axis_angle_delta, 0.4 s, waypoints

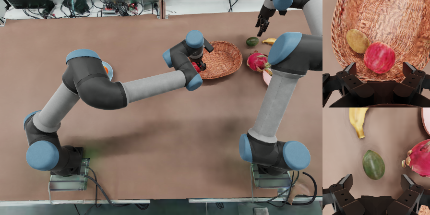R 749 -554 120, -21 3 -98, -97 15 21, 85. L 532 -170 108, 21 -17 -96, -80 -60 -7, 85. Camera -101 4 1053, 36 3 -93, 0 -100 -3

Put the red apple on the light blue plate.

right position: 0.0 0.0 0.0; gripper: 8.5
left position: 1.1 -1.2 -5.1; rotation: 1.00 0.09 0.01 0.1; gripper: 8.5
